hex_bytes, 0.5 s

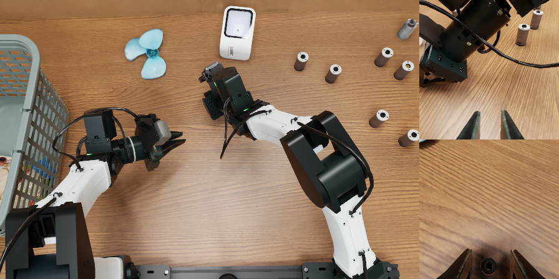R -24 881 450, -40 68 62, 84 0 54, 28. L -99 776 278, 87 36 35, 38 -2 -93, 13. Camera 902, -3 94 33, 100 4 0

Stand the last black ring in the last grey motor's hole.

7FD8058038058097FAF68800800800800800800DCC
